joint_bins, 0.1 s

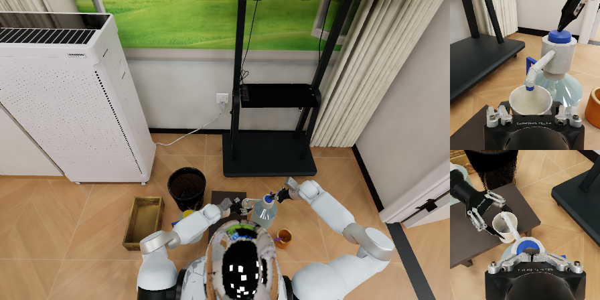R joints -11 35 -47 78 38 -23 -39, 551 -226 319, 28 48 -83, 88 -48 1, 0. L joints 33 -72 36 -59 -32 3 15, 554 -116 214, 46 -73 -51, -85 -53 0, 68. Camera -104 36 1549, 63 0 -78, 4 -100 2

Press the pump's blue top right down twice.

127 127 128 130 129 127 130 0 128 128 128 128 128 128 128 132
